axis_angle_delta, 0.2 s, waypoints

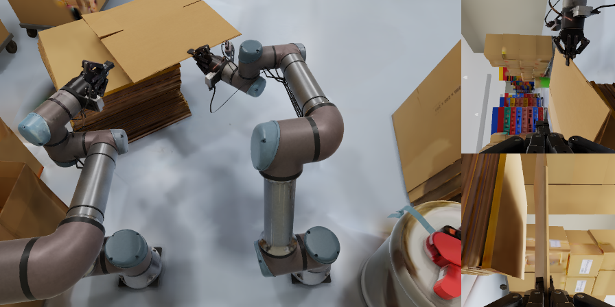R 690 117 407, 63 78 -1, 0 1 100, 6. L 460 350 540, 91 -42 -7, -6 2 -100, 1. Camera -335 -2 1211, 57 -2 -82, -2 -100 1

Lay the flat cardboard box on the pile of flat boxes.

right position: -2.8 10.3 -0.6; rotation: 0.05 -0.01 -1.00 2.5; gripper: 0.0
left position: 0.0 0.0 0.0; gripper: 0.0
